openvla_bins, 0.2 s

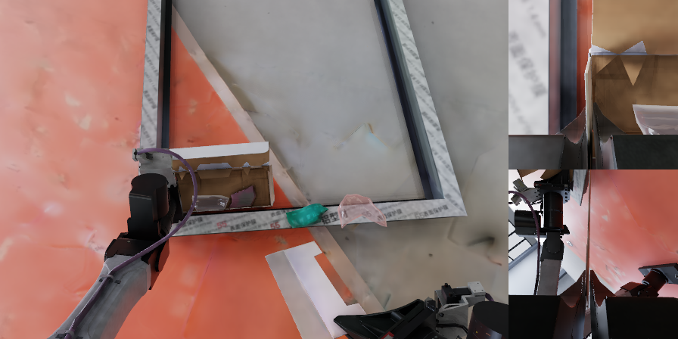R 130 215 509, -53 -25 81, 21 89 40, 2. L -183 59 798, -5 -46 89, 100 -8 1, 2. Camera 810, 0 -38 -93

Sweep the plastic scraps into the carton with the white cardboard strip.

127 128 128 128 127 128 0 128 128 128 128 128 128 2
